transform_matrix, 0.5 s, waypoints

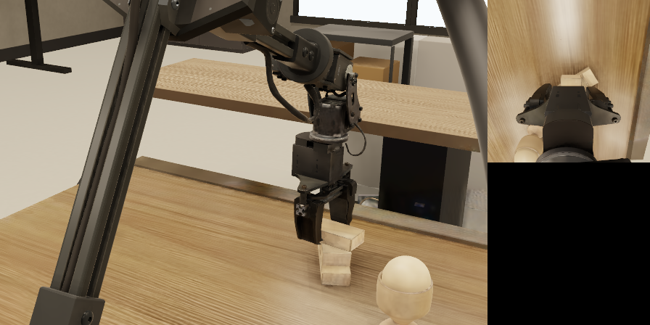R 404 13 47, -3 0 -100, 99 -12 -3, 51. Camera -192 -234 352, 81 47 -35, 50 -86 0
matrix: 0.119 0.993 -0.026 0.404 0.993 -0.119 0.001 0.013 -0.002 -0.026 -1.000 0.047; gripper: 0.051

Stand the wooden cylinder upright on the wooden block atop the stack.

matrix: 0.247 0.969 -0.014 0.387 0.969 -0.247 0.005 0.085 0.001 -0.014 -1.000 0.082
